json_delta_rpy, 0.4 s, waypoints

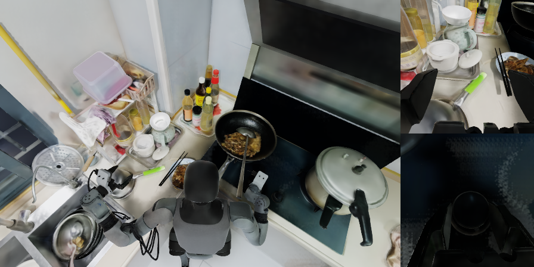R 207 -280 18, 60 -38 -70, -53 -85 0, 39. L 146 354 186, 86 -43 -26, -43 -90 6, 82. Camera -176 17 999, 56 2 -83, 7 -100 3

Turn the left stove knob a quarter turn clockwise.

{"right": {"position": {"x": -0.4, "y": 0.3, "z": 1.2}, "rotation": {"roll": -0.1, "pitch": -0.1, "yaw": -4.4}, "grip": 0.66}}
